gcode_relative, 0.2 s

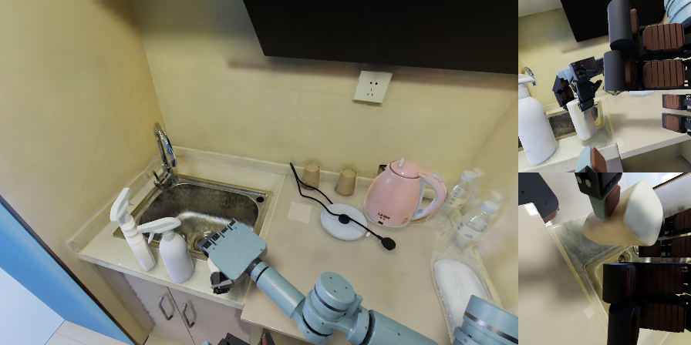R 400 101 103, 12 4 -99, -92 -37 -12, 41, tips -70 -73 107, -82 -129 117, -57 -136 114, -14 -82 62, 6 -92 53. L 225 60 111, 97 15 -17, 17 -98 8, 93, tips -76 63 115, -95 168 113, -71 180 110, -12 82 60, 8 92 53. Base. Camera 57 1 686, 78 0 -63, 0 -100 0

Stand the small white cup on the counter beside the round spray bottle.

T1 G91 G1 X0.2 Y0.0 Z-3.8 A-0.2 B-0.2 C0.1 S19.9
T2 G91 G1 X0.0 Y0.0 Z0.0 A0.0 B0.0 C0.0 S96.4
